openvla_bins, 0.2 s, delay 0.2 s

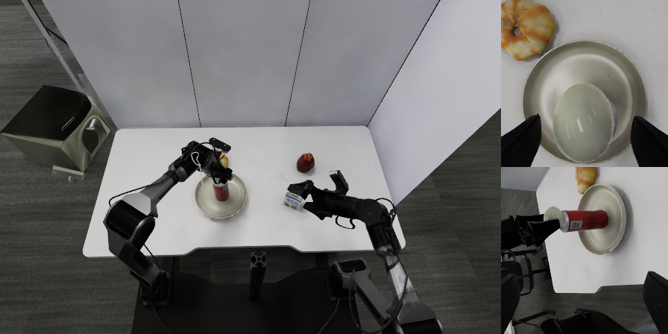R 148 88 858, -68 -10 72, 55 59 60, 92. L -114 23 1015, 14 27 95, 87 42 -25, 66. Camera 1060, 2 -54 -84

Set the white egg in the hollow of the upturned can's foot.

128 128 128 128 128 128 235 122 133 117 135 132 126 172
